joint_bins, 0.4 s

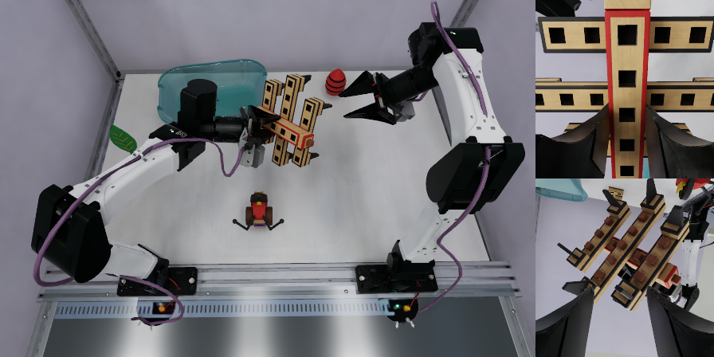R joints -1 103 110 -92 -46 81, 329 -165 305, 7 72 -69, -98 -10 -20, 50. L joints -31 80 59 -1 51 81, 303 0 269, 11 -97 -23, -47 16 -87, 31. Camera -165 17 872, 48 0 -88, -1 -100 -1

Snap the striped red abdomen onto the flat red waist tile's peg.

97 124 123 132 131 122 154 124 153 162 96 114 112 51
